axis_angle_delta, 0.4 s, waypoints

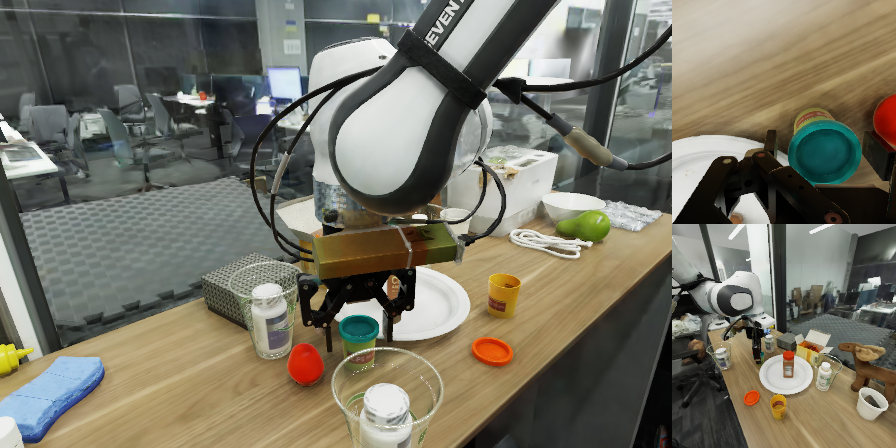R 585 95 35, -1 0 -100, 59 81 -1, 69. Camera 298 433 368, 64 -68 -37, -74 -67 -4

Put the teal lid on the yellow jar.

position: -0.1 0.0 -0.1; rotation: 0.07 -0.04 1.00 0.6; gripper: 2.9
